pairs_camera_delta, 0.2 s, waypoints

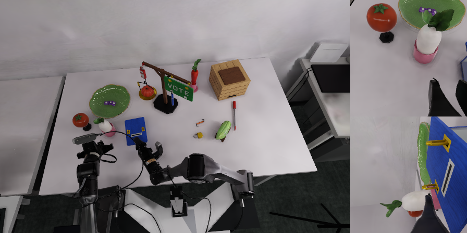R -192 128 1021, -53 -67 52, 4 59 81, 38. L -346 122 893, -21 -30 93, 96 -26 14, 23. Camera 1034, -3 -49 -87

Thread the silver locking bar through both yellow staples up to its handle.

R: position x=+10 y=+12 z=-10 rotation rx=-1.5 ry=+0.5 rz=-1.1 grip=+1 | L: position x=+0 y=-1 z=+0 rotation rx=+0.0 ry=-0.4 rz=+0.1 grip=+1
